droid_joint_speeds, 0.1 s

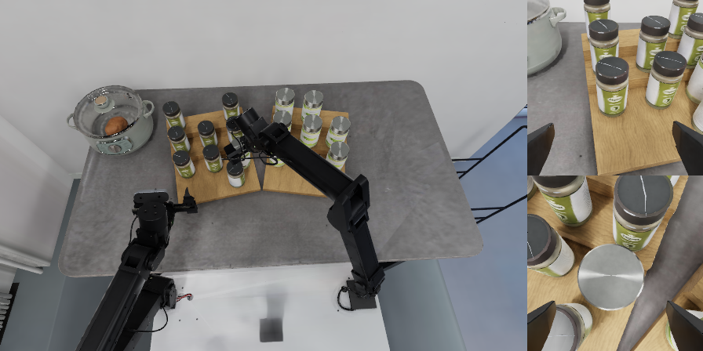R joints 41 123 119 -50 5 6, 431 45 168, 47 30 -83, 53 -85 0, 83. L joints -17 36 29 -18 -15 -8, 271 262 189, 89 -1 -45, -1 -100 1, 88. Camera -97 15 976, 46 -3 -89, -6 -100 0

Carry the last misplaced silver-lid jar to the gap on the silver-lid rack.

[-0.01, 0.24, 0.37, -0.10, 0.00, 0.00, 0.06, 0.00, 0.00, 0.00, 0.00, 0.00, 0.00, 0.00]
